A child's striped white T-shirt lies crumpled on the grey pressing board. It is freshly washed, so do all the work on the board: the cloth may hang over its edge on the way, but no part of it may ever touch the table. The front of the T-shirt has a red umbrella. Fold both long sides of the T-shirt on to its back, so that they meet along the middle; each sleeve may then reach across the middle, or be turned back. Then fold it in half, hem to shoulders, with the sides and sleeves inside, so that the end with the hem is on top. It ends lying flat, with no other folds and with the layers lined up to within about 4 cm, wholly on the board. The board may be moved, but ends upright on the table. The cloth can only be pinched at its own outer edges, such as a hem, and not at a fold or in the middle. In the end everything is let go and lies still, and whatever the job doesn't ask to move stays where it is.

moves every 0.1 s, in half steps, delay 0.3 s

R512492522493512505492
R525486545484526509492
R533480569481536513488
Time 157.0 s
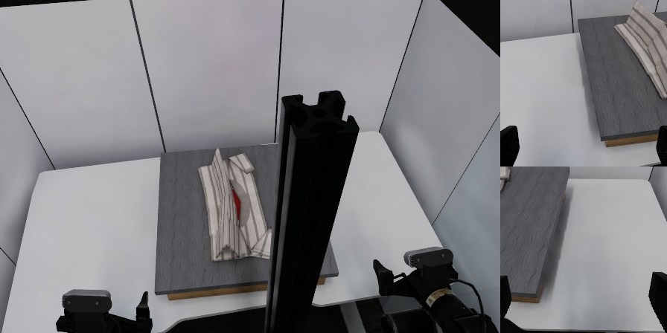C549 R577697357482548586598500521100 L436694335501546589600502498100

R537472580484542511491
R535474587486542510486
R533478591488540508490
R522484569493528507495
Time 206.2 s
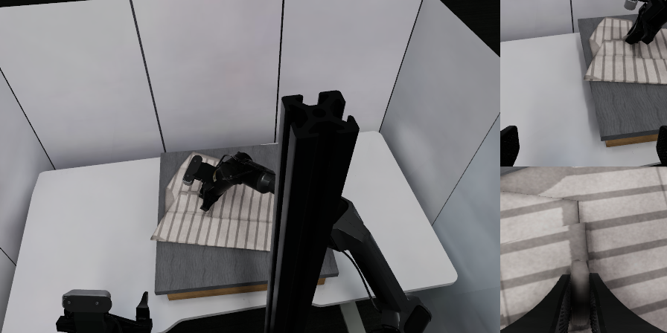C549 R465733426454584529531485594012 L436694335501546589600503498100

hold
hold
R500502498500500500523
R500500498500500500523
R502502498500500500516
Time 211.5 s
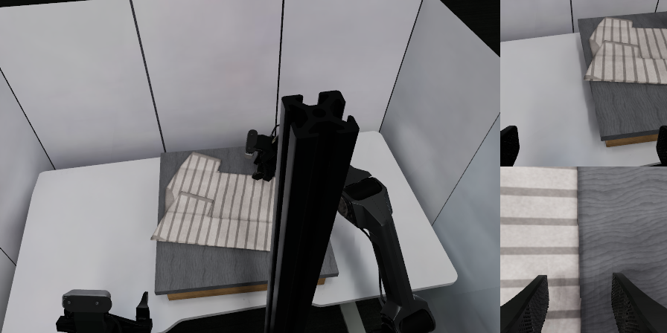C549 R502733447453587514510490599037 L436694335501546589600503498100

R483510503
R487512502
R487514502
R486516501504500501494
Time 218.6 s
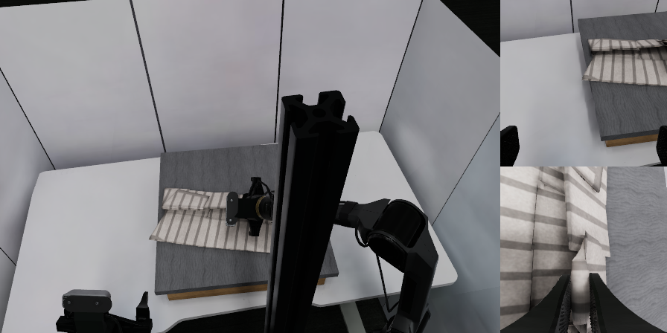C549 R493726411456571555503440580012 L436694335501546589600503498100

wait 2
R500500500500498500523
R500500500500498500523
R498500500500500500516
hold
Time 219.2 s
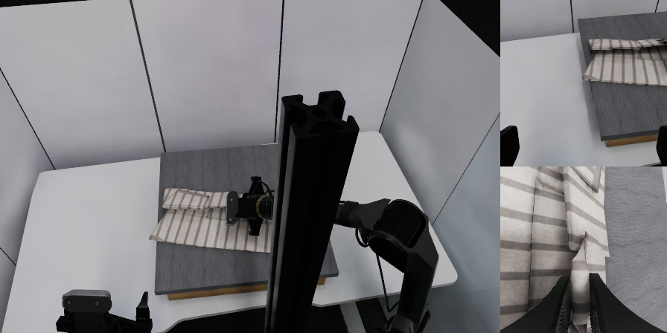C549 R493725411456571555503440580017 L436694335501546589600503498100

hold
hold
hold
hold
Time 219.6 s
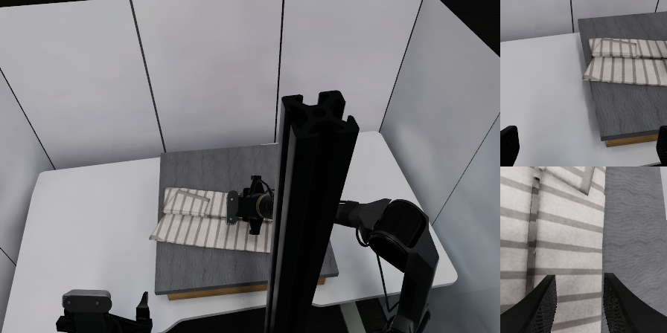C549 R493725411456571555502439579033 L436694335501546589600503498100

hold
hold
hold
hold
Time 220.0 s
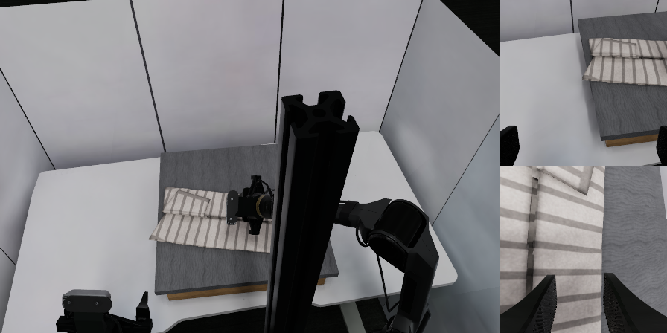C549 R493725411456571555503440580033 L436694335501546589600503498100

hold
R531478497498508502500 L484478522494488491494
R560452492495516503500 L466458541485478483494
R580448498493522505505 L457446557483472479491
R588458507493526503505 L452446563485470481494
R581474512493524503500 L459456558488472486500
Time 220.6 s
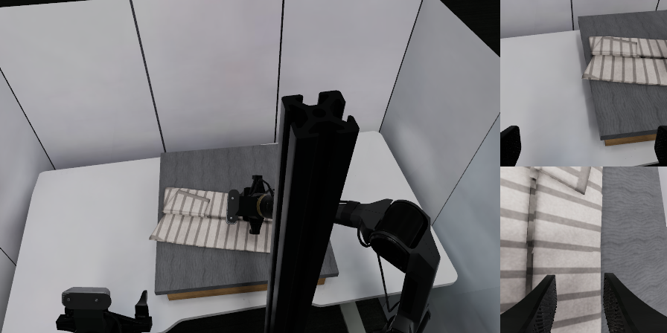C549 R496721411456570556507441580033 L435693338500551586600498502094

R583480513493526503500 L463462562488474486494
R585482513491530505500 L465466569488478486494
R583482513491530505500 L474468568490482486500
R585484511491530506507 L484472576490484486493
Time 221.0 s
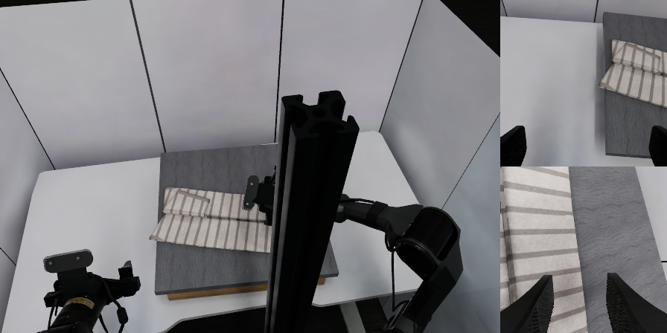C549 R508714413462571560522444580037 L427686347490559580597490520086

R588484507490532508507 L487476583490484488493
R581486504490530508500 L488480579491484492500
R580488498490530508500 L504486580493492493495
R580488494490530510500 L522492581494498491495
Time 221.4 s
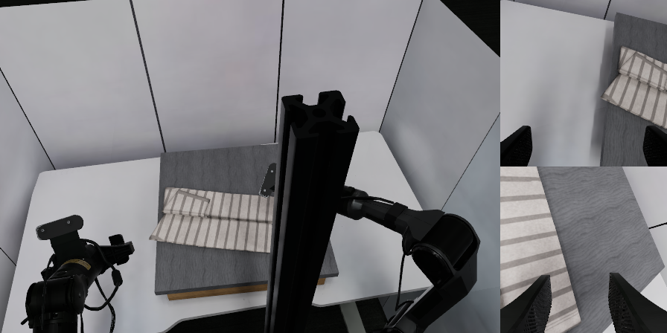C549 R521710415470572563538448577043 L424682359490567573594483529077

R579490492490530508500 L526494580493500493500
R577492489490530510507 L537498576493504493500
R576492485492528511507 L546500571495506495500
R576492483492530511500 L555502571495510495500
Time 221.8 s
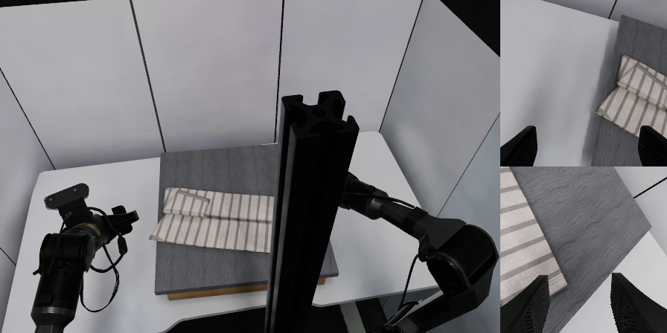C549 R534706416477573564553454571043 L426682372491572569592480533072

R551498487493520507500 L536500549498506498500
R548498484493520507500 L541502546498506498492
R554500479492522509500 L552504548498508498492
R565496475492526511500 L565508556496510497500
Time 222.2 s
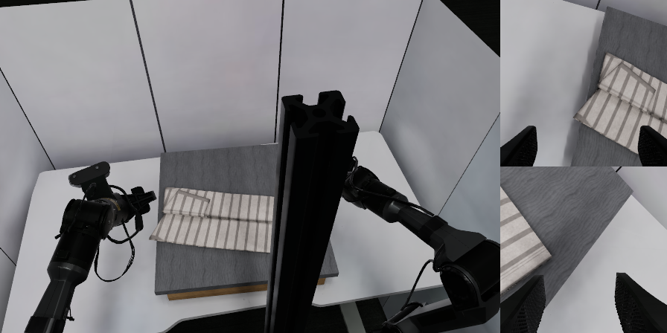C549 R545704414483574565566460563049 L434684383496576564593479530072

R548500480493520507500 L548506541498506498500
R545500477492520509508 L550508537498506498500
R549502474492522511508 L558510539498508498500
R559500468492526513500 L571512545498510498500
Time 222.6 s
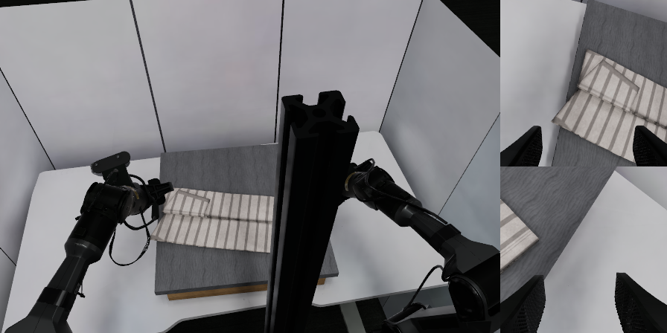C549 R553702412487575565576466555049 L443687389500579562594479526065

R543502475494518509500 L551508533500508500500
R539504472494518509500 L554510530500506500495
R542504469494522511500 L562512531500508500495
R549502462492526513500 L575516536498508498500
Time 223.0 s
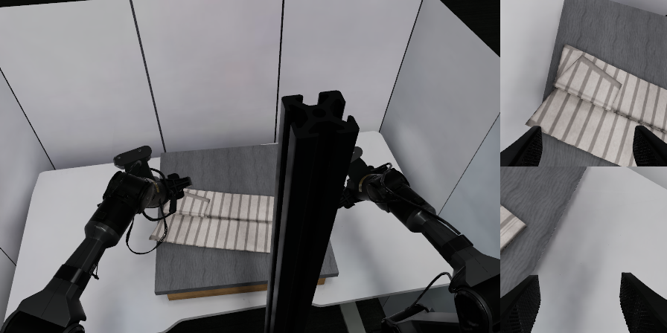C549 R561701408490576564584472546057 L452690395504580559595478523065

R538504470492520509500 L556512526500506498500
R534504467494518511500 L559512521500506500500
R537506462494520513500 L568516520500508500500
R542506457493524515500 L579520522500510500500
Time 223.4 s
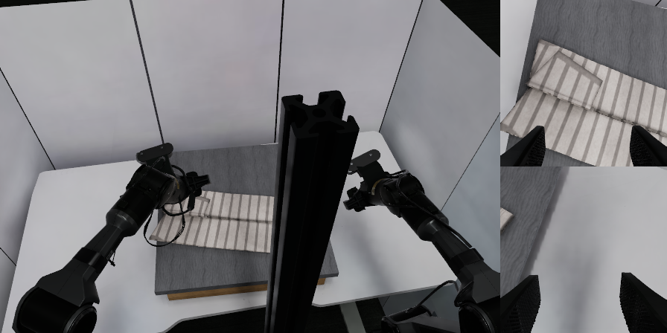C549 R567700404493578563591479536057 L462694399507582557596478520060

R528506466494518509500 L556514518500506500500
R524508466494518509500 L558514514500506500500
R527508460494520513500 L567516514500506500500
R535508453493524515500 L579524512500508500500
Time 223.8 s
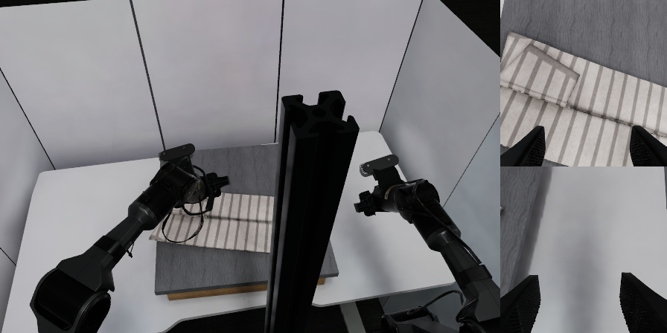C549 R573699398495578562596486525057 L473698401509583555596479516060

R523508463494518511500 L559516508500506500500
R519510463494516511500 L560518505502506500500
R522510457496520513500 L566518504502508500500
R523510449495524517500 L579524502500510500500
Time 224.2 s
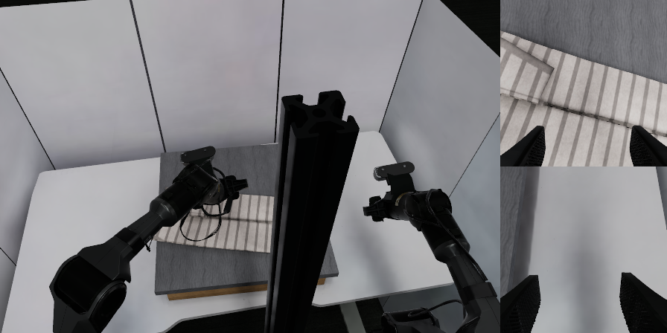C549 R578699393497579561599494514057 L483703402511584553597479513060

R515510462496516513500 L559516502500508500500
R506510479495508507500 L559518498502506500500
R501508492 L568522496502506498500
R501508496 L580528494502508498500
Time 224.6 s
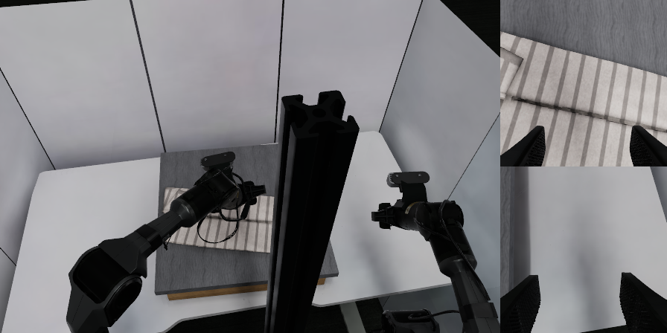C549 R581699386498580560600502501057 L493707402513585551598480509060

R500506498 L560518496502506500500
R500506498 L558518492502506500500
R500506498 L563522489502508500500
R500504498 L574528483500508500500
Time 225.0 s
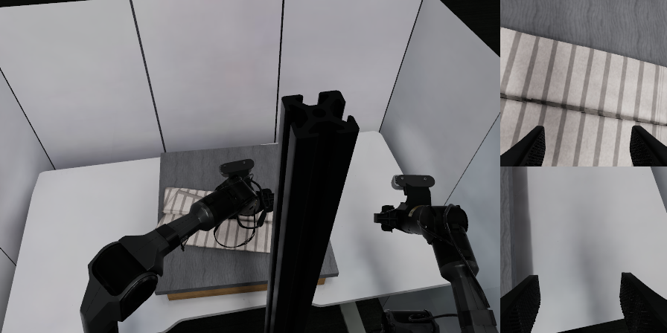C549 R582699386497580560600503500057 L504713400514585550598480505060

L557520486500506500500
L558520484502506500500
L562524483502508500500
L569528480502508500500
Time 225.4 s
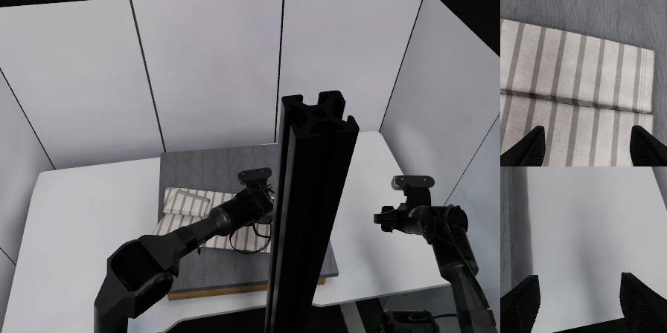C549 R582699385497580560600503500057 L512717398516586548598481502060

L556522483502506498500
L549516484502506498500
L543512487
L541510487504504499500
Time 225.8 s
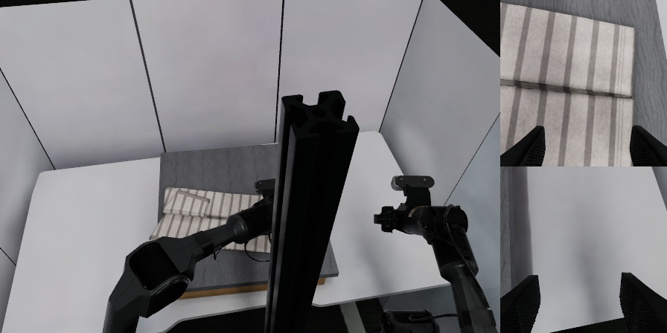C549 R582699385497580559600503501057 L522723394517587547598482499060

L537508488502504498500
L530506491
L525502494502504500500
L523502494
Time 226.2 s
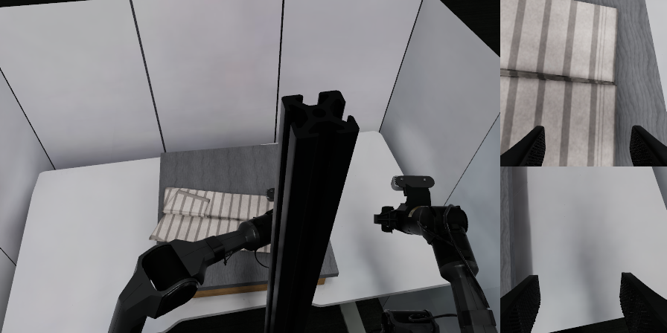C549 R582699385497580559600503501057 L528727392518587546598482497060

L521502494
L520502491
L517502493502502500500
L513500494
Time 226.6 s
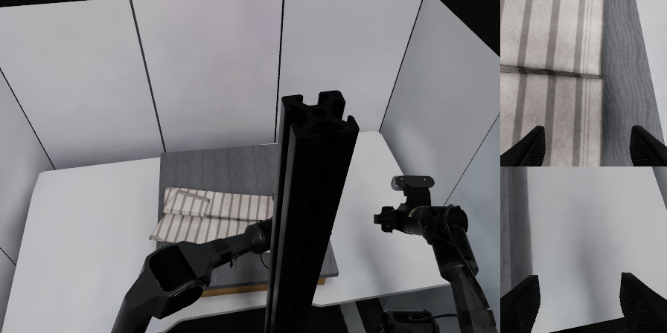C549 R582699385497580559600503501057 L531728391519587546598481495060

L507498497
L506496499
L504494501
L504494501
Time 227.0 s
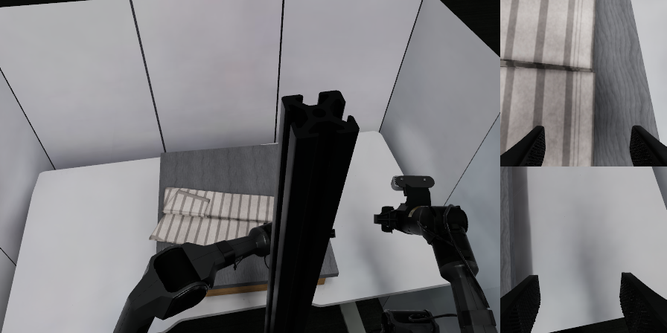C549 R582699385497580559600503501057 L533729390519587546598481495060

L504494501
L504496501
hold
hold
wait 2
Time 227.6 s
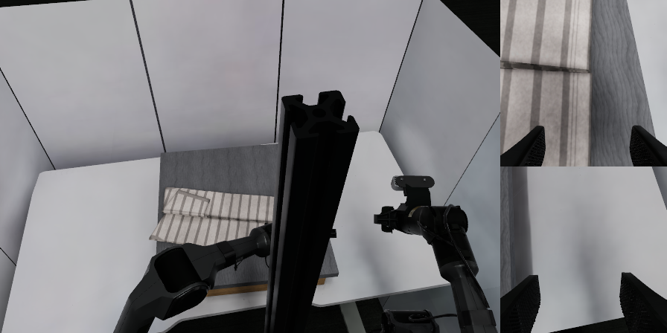C549 R582699385497580559600503501057 L534729390519586547598481494060

L501514506500502500472
L504524513500504500472
L505530519502504500485
L503524519
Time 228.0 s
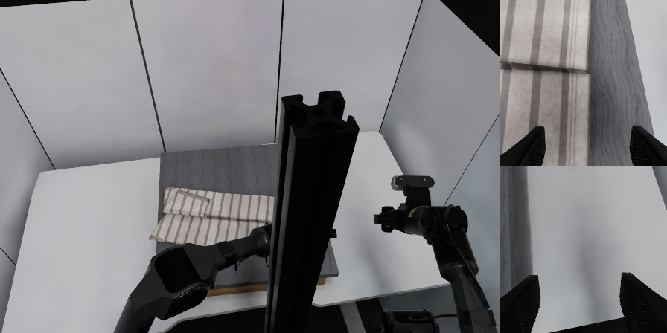C549 R582699385497580559600503501057 L534729390519586547598482494047

L501520516502502498494
L499516516502502498494
L497518516
L496518511
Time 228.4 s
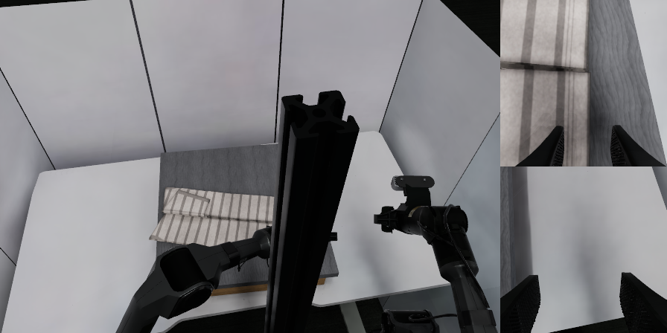C549 R582699385497580559600503501057 L535733391519586547598482493030

L494520509
L492524509
L492524509
L492520509498500500473
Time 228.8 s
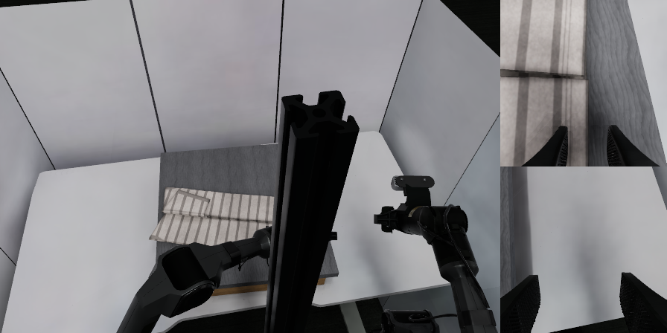C549 R582699385497580559600503501057 L535735392520586547598481492027

L491520506498500502473
L491518505498500502487
L491518503498498502488
L491518503498498502488
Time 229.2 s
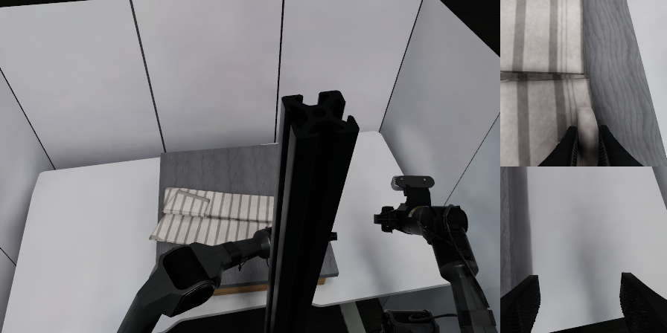C549 R582699385497580559600503501057 L536735393521585548598481491012

L489518504
L491516503
L494516501
L494514501
L494514501
L494514499
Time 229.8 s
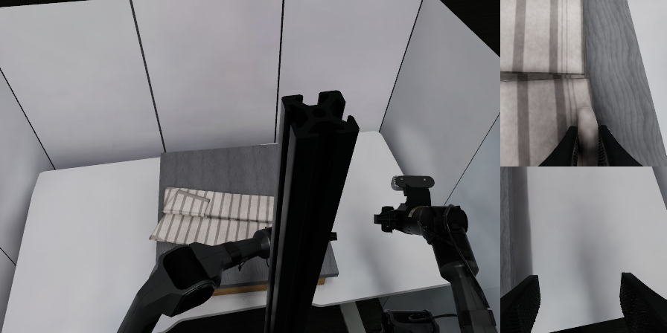C549 R582699385497580559600503501057 L536736393521585548598481491012

L494514499
L494514499
L494514499
L494514499
L494512499
L494512499
L494514499
L494512499
R514502499500508500500 L521502496496498497490
R531502497500516500500 L550494493497496493490
R541502497500522500500 L575486491496496489490
R529500497500514500500 L561486486497498491490
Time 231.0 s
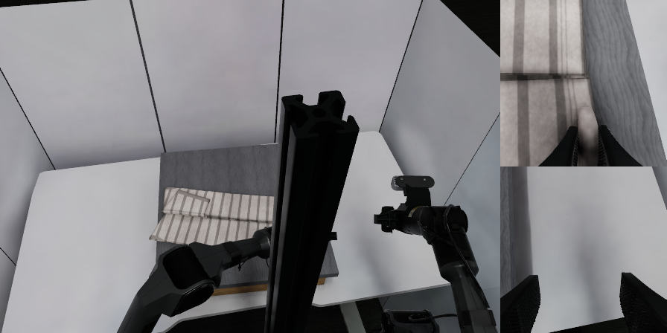C549 R582700385498580559600503500057 L536736393522585548598480491012

R535500496500518500500 L571484476496500487490
R548500492500526500500 L584480472497500483490
R538500494500520500500 L578470471496500479490
R519500497502510500500 L564464471496500479490
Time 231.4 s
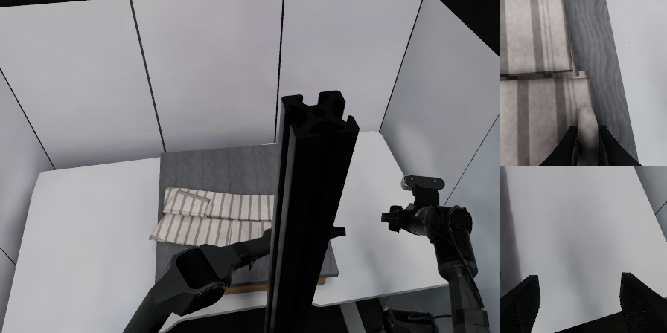C549 R588700385504581559599503489057 L543735396522584549597478494012

R506500499 L525446474496502479490
L497426481496502477490
L476406486498502477490
L466388496502500478490
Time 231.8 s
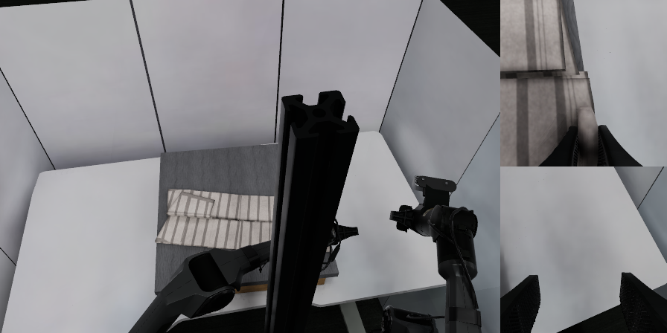C549 R593700384509581558598503480057 L550735394527584547596471496012

L463380502504502478490
L465378504505502481490
L469376501505502483490
L472376497505502485490
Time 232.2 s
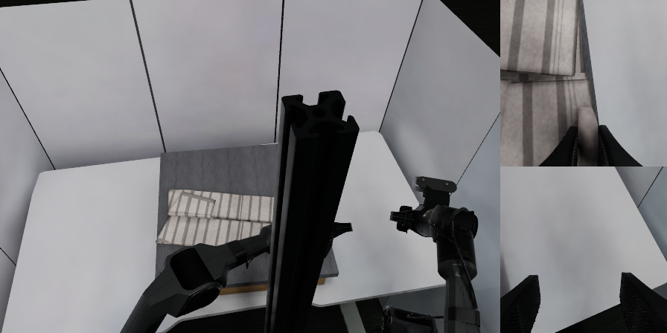C549 R593701384509581558598503480057 L543726393533583545593464497012

R502498502 L483402495502502488490
R500498502 L477404494502502490490
L468394496504502489490
L460378497504502487490
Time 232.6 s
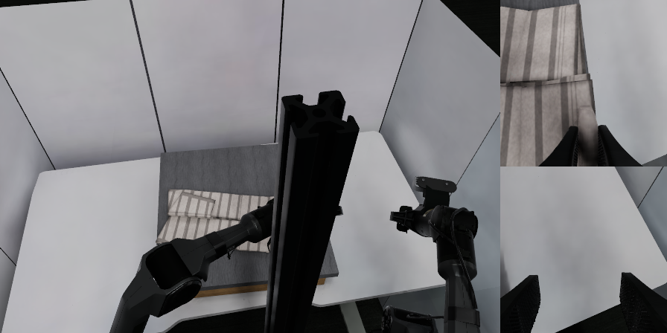C549 R593700384509581558598503480057 L539715394537581546592460497012

L474394497506502487490
L468398496504502487490
L460396497504502487490
L450388493504502487490
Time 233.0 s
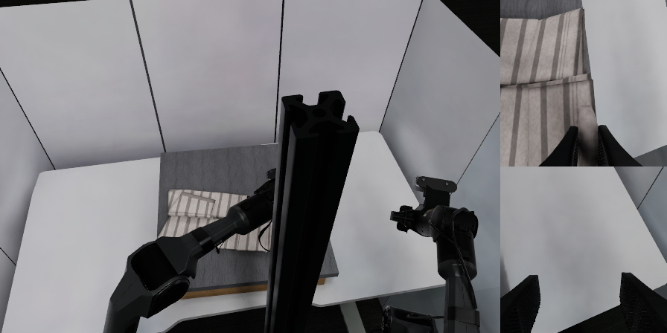C549 R593700384509581558598503480057 L532704394538581545591458498012

L465402492506504487490
L460404495506504487490
L452402496506502487490
L440396493504502487490
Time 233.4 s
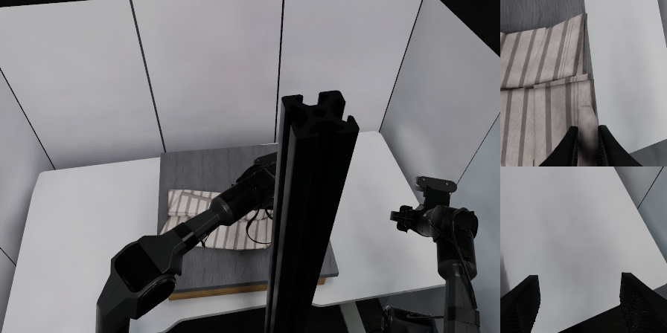C549 R593700384509581558598503480057 L525696395540580544590457498012

L457410492506502487490
L453416492506504487490
L445416492506504487490
L433416490506504487490
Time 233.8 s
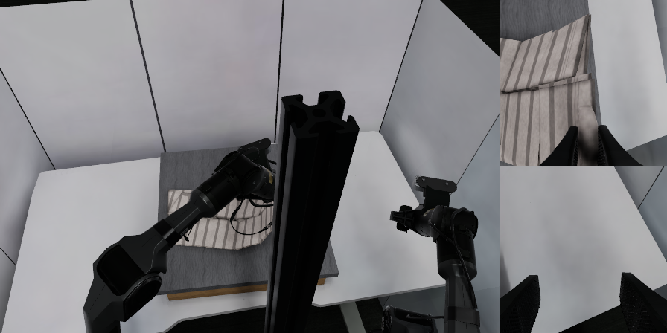C549 R593700384509581558598504480057 L516688396541580544589454499012

L449430489506504489490
L446440486506504491490
L435446487506504491490
L427446487506506489490
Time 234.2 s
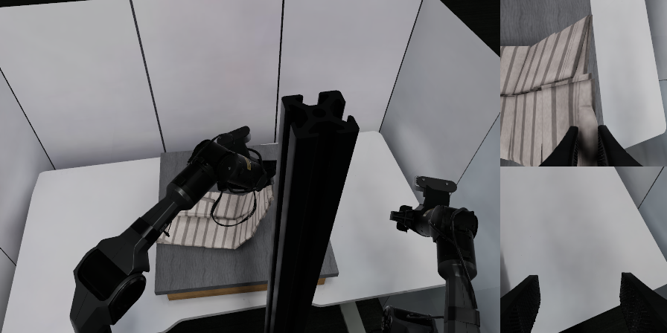C549 R593700384509581558598504480057 L506680398544578545587451499012

L421456490506504489490
L421468488506506489490
L421478488506506489490
L451474487508506489490
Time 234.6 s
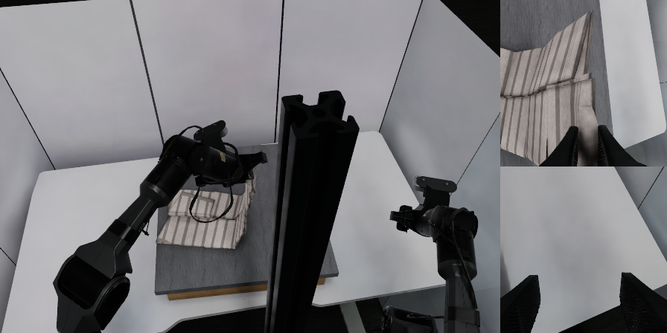C549 R593700384509581558598504480057 L494678398546577544586448500012

L457482490510504490490
L455494492512504490490
L444504494512504488490
L444512496512504490490
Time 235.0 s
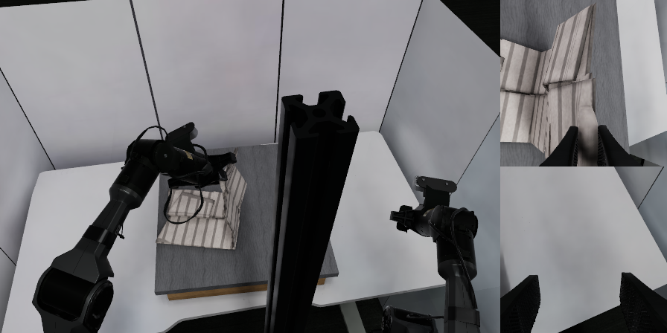C549 R593700384509581558598503480057 L482681398549577542584446501012

L450516497512504490490
L454520498512504490490
L472500499512504492490
L476504500514504492490
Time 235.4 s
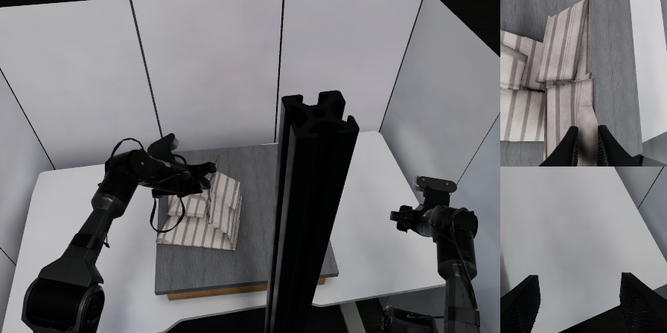C549 R593700384509581558598503480057 L471690398551575542582443501012

L473512501514502492490
L465528500512502492490
L477508502511502494490
L479512504511504494490
